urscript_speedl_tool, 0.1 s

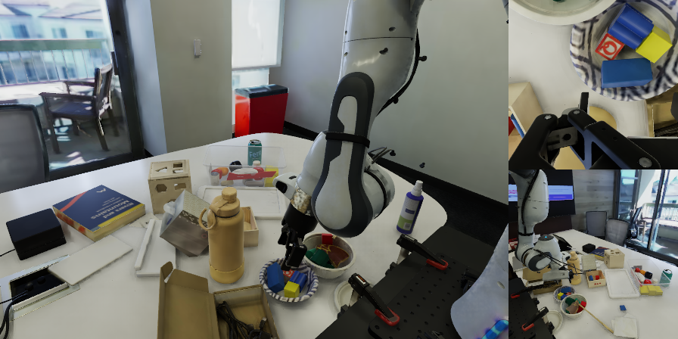R 88 526 565, -24 97 9, 1 9 -100, 79. Camera 634, 1 46 89, 100 -3 0

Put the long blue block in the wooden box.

speedl(in_tool([0.002, 0.000, 0.017, 0.03, 0.05, -0.03]), a=5)
rq_move(28)
